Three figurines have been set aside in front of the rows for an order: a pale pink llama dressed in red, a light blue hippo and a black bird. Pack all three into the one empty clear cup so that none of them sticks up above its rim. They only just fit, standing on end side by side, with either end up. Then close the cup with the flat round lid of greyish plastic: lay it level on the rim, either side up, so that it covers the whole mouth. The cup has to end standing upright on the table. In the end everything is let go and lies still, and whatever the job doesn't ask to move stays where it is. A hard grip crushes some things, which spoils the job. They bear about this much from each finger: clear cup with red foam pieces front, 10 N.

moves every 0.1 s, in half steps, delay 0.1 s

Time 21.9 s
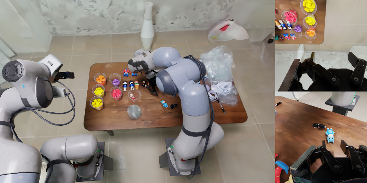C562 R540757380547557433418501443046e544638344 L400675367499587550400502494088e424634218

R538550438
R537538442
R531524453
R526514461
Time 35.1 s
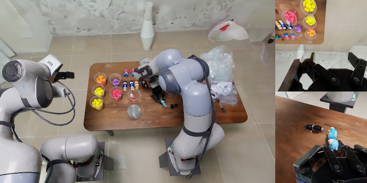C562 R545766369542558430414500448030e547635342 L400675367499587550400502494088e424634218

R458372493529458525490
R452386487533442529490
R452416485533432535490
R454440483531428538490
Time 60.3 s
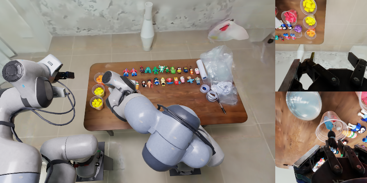C562 R495742380541589521450502586030e523624277 L400675367499587550400502494088e424634218

R511592499
R518594495
R500500500500500500490
hold
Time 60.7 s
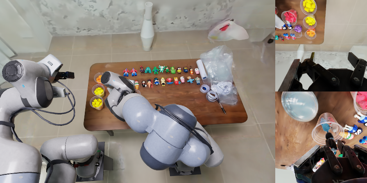C562 R493743381540588523449501586029e522625278 L400675367499587550400502494088e424634218

R501498498
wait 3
R504502495500500503490
R507506495502502507490
R511510494504502511490
R515514492505504515490
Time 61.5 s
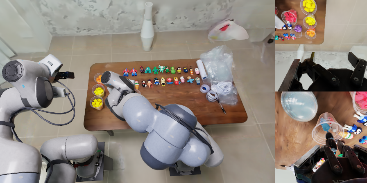C562 R493743382540589524449500586029e522624278 L400675367499587550400502494088e424634218

R518516489504504514490
R516522488504504514490
R518526486502504513490
R518528486502504510490
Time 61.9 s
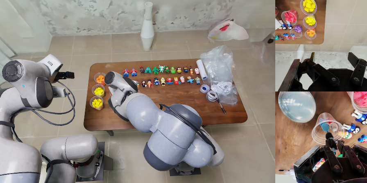C562 R494743382535590526450494586029e525622277 L400675367499587550400502494088e424634218

R516534485501504508490
R516540485500504506490
R500500500500500500490
hold
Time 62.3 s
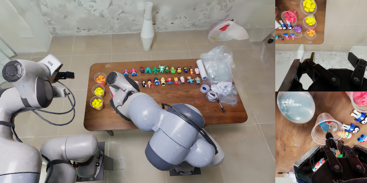C562 R494743382532591527450492586029e526622277 L400675367499587550400502494088e424634218

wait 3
R501496498
R501492498
R507488498503498497490
R511486496502496494490
R514486496502496494490
R520492496505496491490
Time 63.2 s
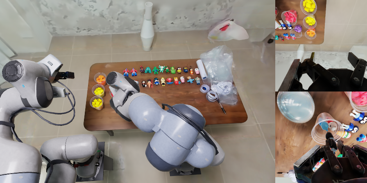C562 R494742382532591527449492586029e526621277 L400675367499587550400502494088e424634218

R525496498506494490490
R527496500506494490490
R523502504508496491490
R517506507509496492490
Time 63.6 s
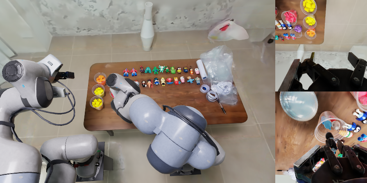C562 R496742381534590528447493585029e527621275 L400675367499587550400502494088e424634218

R515506510509496492490
R514508512509498492490
R511512512508498494490
R511512515508498494490
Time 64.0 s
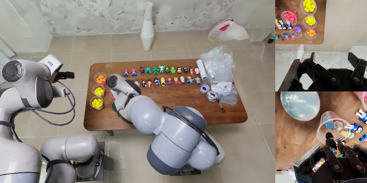C562 R497744380534589529446493584029e527621275 L400675367499587550400502494088e424634218

R510516516508500494490
R511518518508500494490
R511516521508502494490
R511518521507502495490
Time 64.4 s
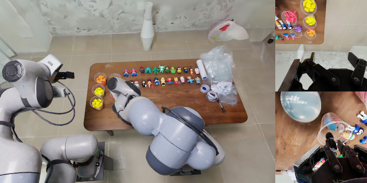C562 R497746379534589530445493583029e526622275 L400675367499587550400502494088e424634218

R511518521507502495490
R510518519507502495490
R508520518507502495490
R508522518507502498490
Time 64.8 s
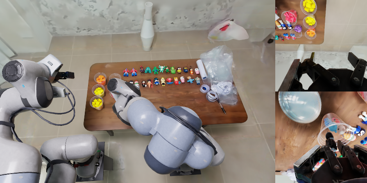C562 R497748379535589530445493583029e524623275 L400675367499587550400502494088e424634218

R507520519507502498490
R508522518505502497490
R507524517505502497490
R507522517505502497490
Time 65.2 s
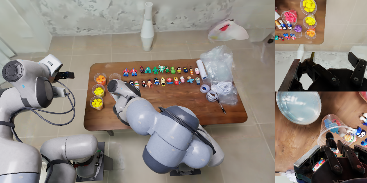C562 R497751379535589531445493583029e523624276 L400675367499587550400502494088e424634218

R507522517505504497490
R507520517505504497490
R505516518506504500490
R505512518506502500490
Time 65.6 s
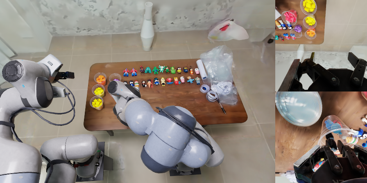C562 R497753379535588531445493583029e522625276 L400675367499587550400502494088e424634218

R505508518504502498490
R507508517
R508508515
R507508517
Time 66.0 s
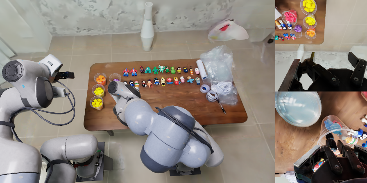C562 R497753380535588531445493583029e521625276 L400675367499587550400502494088e424634218

R505506515
R504504514
R501500508
R498496506
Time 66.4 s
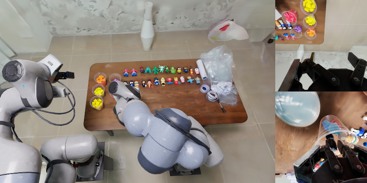C562 R498755381536588532446492584029e519627275 L400675367499587550400502494088e424634218

R496496502
R496496499
R498498496
R501498496
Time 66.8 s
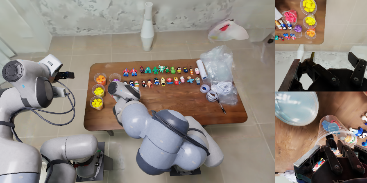C562 R497754382537587533445491583029e517629275 L400675367499587550400502494088e424634218

R501498496
R501498496
R501498496
R500498494
R500498494
R500498494
R500498494
R500500494
R500500494
hold
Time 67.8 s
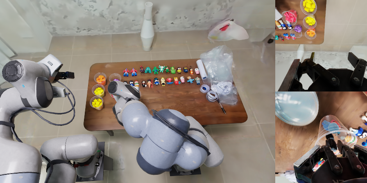C562 R497754382536587532445492583029e518628275 L400675367499587550400502494088e424634218

hold
hold
hold
hold
R503500500501500498514 L511512502497506500500
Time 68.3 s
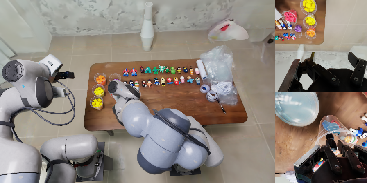C562 R497754381536588532446492584029e518628275 L400675367499587550400502494088e424634218

R503500500501500498508 L521524503494514500500
R502500501501500498509 L541544504490524499500
L557560508487534499500
R500478500 L569576513484542500494
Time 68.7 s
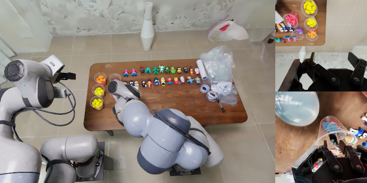C562 R497754381536588532446492584038e518628275 L403677367501588548400501500088e422633219

R498454499 L577584515483546498494
R498428496502494501500 L580588517481548497492
R494410492500486503500 L582588519481548497500
R497422482496470505500 L581586520483548498500
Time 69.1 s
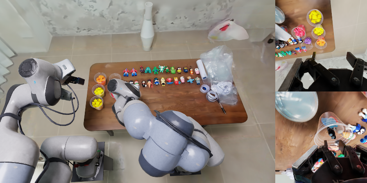C562 R498747382536587533445491583037e521626273 L413688367508592538402500521081e415629223

R505446473492456506500 L581586520483548501500
R513474464488440508500 L580586517485548502500
R513492464485430511500 L580586515485548502500
R515504462484422510500 L581586510485548502494
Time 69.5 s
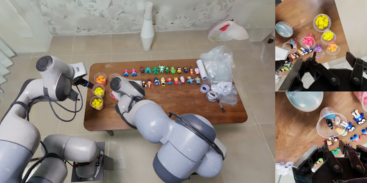C562 R498736380527589538428492569037e533619268 L424699369514595527410500544080e408622232

R513510461482418508500 L580586506485548502494
R510514461483414507500 L581584502486548504493
R509514463483414507500 L582584498488550505500
R506514463485414505500 L580580491488550505500
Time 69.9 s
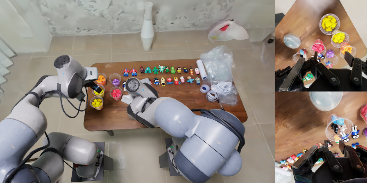C562 R501736376508593536406495534037e549612270 L436711368515598516423501564073e405616244

R505512464485416505500 L581578483489550506500
R502508467486416504500 L579576476490550505500
R502504467487416502500 L579572471492548506500
R502500470489416501500 L578570462492548506500
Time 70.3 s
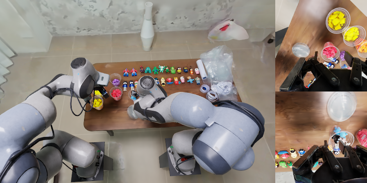C562 R504739370493596526401496489037e561609275 L447722365513599507442502581073e405612255

R502500470489416498500 L578568454493548505500
R504502469488418495500 L576570450495546506500
R505502470490418494500 L573570447496546505500
R505504470491418492500 L569576452496542505500
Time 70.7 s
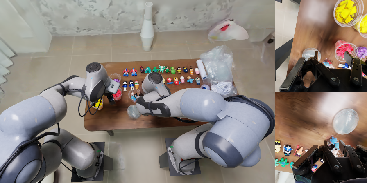C562 R506740365486598514415496447037e568608279 L458730359509600501463502593073e407610263

R504504471491418492500 L565580456497540503500
R500506473492418491500 L559588464496534502500
R500508476494416492500 L553594470496528502500
R499520477496416489500 L545596479496522502500
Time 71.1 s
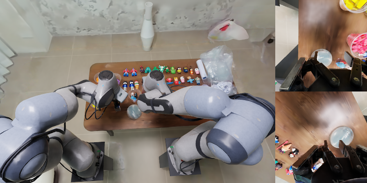C562 R509743359488599502446495416037e571608281 L467740353506600499482502598073e411608271

R500532479498416487500 L540598485497518500500
R499560480499424489500 L533592489497514500500
R496586480502430491500 L528584493497512500500
R493596486502448494500 L522570496498510499500
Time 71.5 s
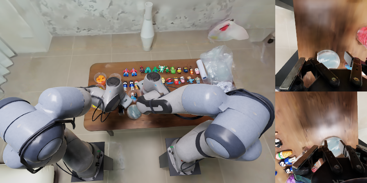C562 R510748353494600496485495401037e569608285 L472753350505600498490503599073e420608283

R492598491504464498500 L523558499498508499500
R491566498504480498500 L517538502
R490536505504490501500 L514522502
R489508512504496501500 L511512502
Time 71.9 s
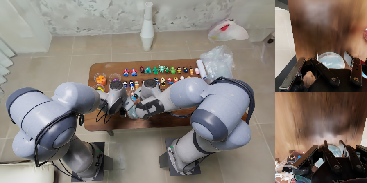C562 R511762350497600494504494400037e561609296 L474760350504600497494503600073e427609290

R485490517506498502500 L507506501
R484486518507498504500 L506506500
R487486515507498504500 L505506497
R491488511506498502500 L504506498
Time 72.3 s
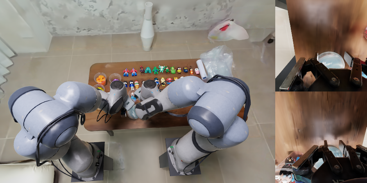C562 R510763350497600494504494400037e560609298 L475761350504600497494503600073e428609291

R495492506 L503506497
R497492503 L501506498
R500494500 L498504499
R501496498
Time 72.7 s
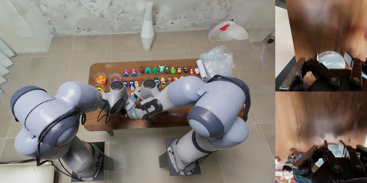C562 R509763351496600496506496400037e560609298 L475761350505600497495503600073e428609291

R503498497
R503500497
R504500495
R504502495
R504502495
R504500495
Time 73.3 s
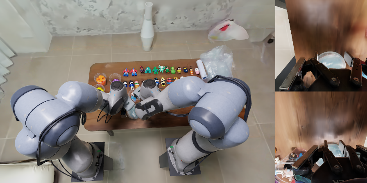C562 R509762352496600496506497400037e560609297 L475762350505600497495504600073e429609292

hold
hold
hold
hold
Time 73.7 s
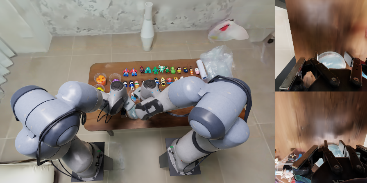C562 R510762351496600496506497400037e560609297 L475762350505600497495504600073e429609292

hold
hold
hold
R500510500500500500523 L503506500500500500516
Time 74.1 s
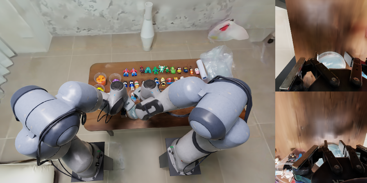C562 R509762351496600496505497400037e560609297 L475762350505600497495504600073e429609292

R500520503500500500523 L507516501500500500516
R500528503500500500522 L509526502500500500515
R499536504500500500509 L510536501
R498542506 L508540499
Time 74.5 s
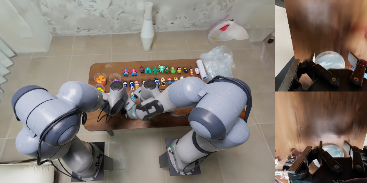C562 R510763351496600497505497400060e560609297 L476762350506600497494503600088e430609292

R498546506 L507540498
R496544507 L508534499
R496540507 L509528502
R493534508 L510522504
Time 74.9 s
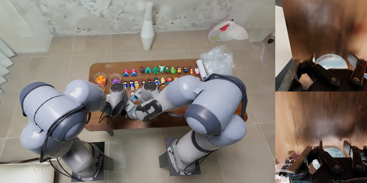C562 R510766351496600497505497400060e558610300 L476767350505600497494503600088e433610296

R493528508 L510520504
R485522508499500502494 L510516504499502502482
R478520510499500502494 L509512502499502502482
R478518510499500502492 L509510502500500500465
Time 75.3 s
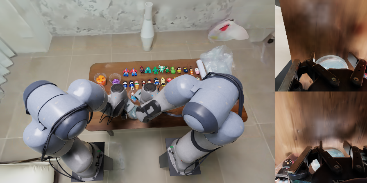C562 R510768350496600497505497400057e557610302 L476768350505600497494503600079e434611297

R482518511 L509508502500500500481
R485518511 L509508502500500500483
R488518511 L507508501
R488518511 L506508502
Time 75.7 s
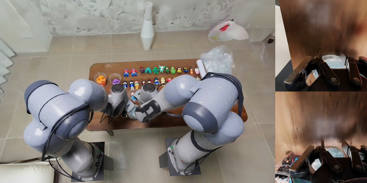C562 R509768350496600497506498400052e556610302 L476769350505600497494503600052e435611298

R488518511 L504506501
R489518509
R492516506
R496510505
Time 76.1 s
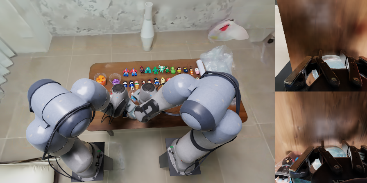C562 R508769351496600497506497400052e555611304 L477770350505600497494503600052e436612299

R499504502 L498496499
L498496499
R503494500500502500484 L498496499500500500484
R500500500 L500500500
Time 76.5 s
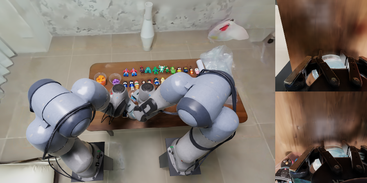C562 R507771352496600496505496400052e553612306 L477770350505600497494503600052e436612299

hold
R498504493498498499514 L505500494500502500516
R498504493498498499516 L507500492500502500516
R498504493498498499516 L507500492500502500515
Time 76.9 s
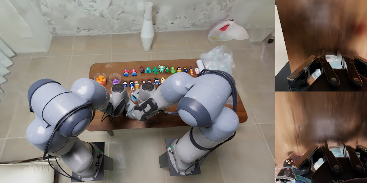C562 R507771352496600497505497400043e553612306 L476770351505600497494503600044e436612299

R500498494 L504496495
R500492494 L501492498
R500490494500498500481 L498492499500498500482
R501490496500498500481 L498490499500498500482
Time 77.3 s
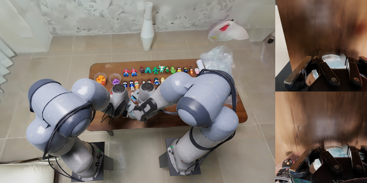C562 R507771352496600496505497400052e553612307 L477770350505600497495503600052e436612299

R501490496500498500470 L498490499500498500471
R499494492498498499485 L506492490499502502487
R498494490498498499488 L508490491499502502488
R498490490 L512490486
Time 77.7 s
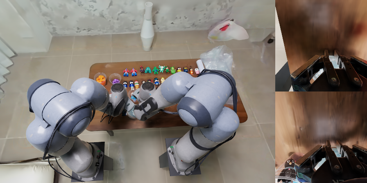C562 R508770353496600497504497400022e553612306 L475770352505600498493503600022e436612299

R496490489 L512490486
R496490489 L511490488
R496490489 L511490488
R496490489 L511490488
R496490489 L511490488
R496490489 L511490488
R494488489 L515490489
R492488488 L518488489
R486486488 L521486489
R484484488 L525484490
R481478488 L528480490
R480474490 L529474491
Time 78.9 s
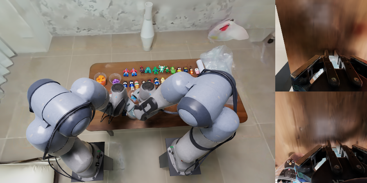C562 R508770353496600496504496400022e554612306 L476770351505600497493503600022e436612299

R477464490500496503500 L529464491500504497500
R474454493502496504500 L531456492
R473436495502496504500 L529440494
R471422496503496505500 L528426493
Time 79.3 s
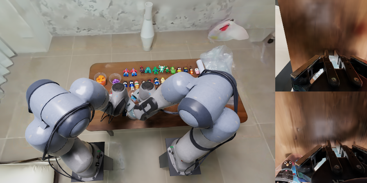C562 R508770351497600494504494400022e555611305 L476769350505600495494505600022e435611298

R469398496505496507500 L526404491
R467378495508496507500 L522386490505502497500
R464364492509496508500 L522372487505500497500
R463356491511496509500 L519364485508500497500
